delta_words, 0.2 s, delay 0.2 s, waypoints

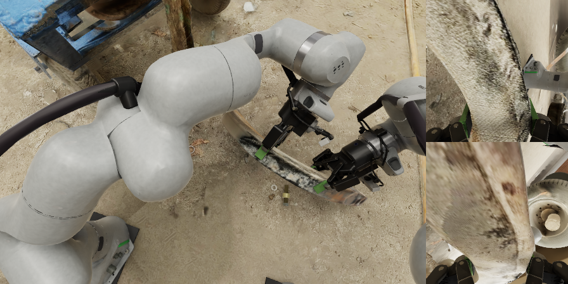R 278 660 106, -80 39 -45, 7 -68 -73, 64. L 145 639 181, -50 62 -61, -50 -78 -38, 71. Camera 838, 0 95 32, 100 0 0

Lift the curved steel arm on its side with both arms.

R right 21 up 47 near 33 tipnear 16 ccw 9 tipleft 9 close 40 L right 14 up 52 near 53 tipnear 15 ccw 10 tipleft 8 close 40
